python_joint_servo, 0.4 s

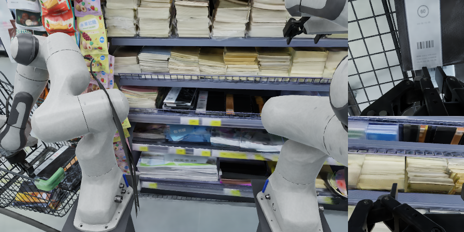R joints -5 -63 -7 -160 -4 128 -10, 352 -367 420, 51 -2 -86, 0 100 -2, 88. L joints 31 63 32 -109 -65 141 -44, 200 784 -158, 1 -15 -99, -47 -87 13, 15. Camera -527 -11 732, 81 10 -58, 9 -100 -5
right.servo_j([-0.088, -1.105, -0.118, -2.787, -0.062, 2.226, -0.166])
right.gripper.move(0.088)
left.servo_j([0.546, 1.100, 0.566, -1.894, -1.127, 2.461, -0.764])
left.gripper.move(0.015)

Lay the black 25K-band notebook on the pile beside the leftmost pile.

left.servo_j([0.541, 1.033, 0.527, -2.019, -1.179, 2.538, -0.694])
left.gripper.move(0.012)
